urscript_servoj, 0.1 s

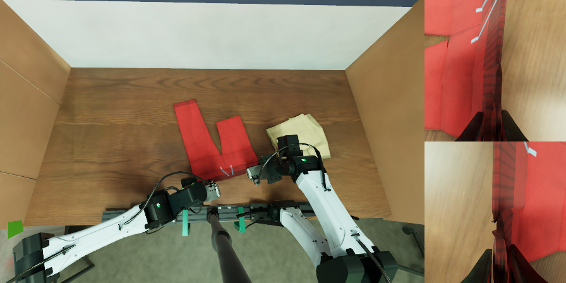R joints 4 62 36 -55 -19 -101, 175 -187 94, 11 29 -95, 95 23 19, 13. L joints -70 50 24 -27 -10 18, 117 40 103, 38 -46 -80, -92 -21 -32, 12. Camera 65 30 785, 32 -4 -95, -3 -100 4
servoj([0.0773, 1.0843, 0.6215, -0.9616, -0.3384, -1.7634]) # right
rq_move(223) # right
servoj([-1.2168, 0.8640, 0.4170, -0.4796, -0.1823, 0.3203]) # left
rq_move(224) # left

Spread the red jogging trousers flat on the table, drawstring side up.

servoj([0.0718, 1.0816, 0.6197, -0.9829, -0.3364, -1.7614]) # right
rq_move(255) # right
servoj([-1.2231, 0.8626, 0.3803, -0.4694, -0.1869, 0.3042]) # left
rq_move(255) # left
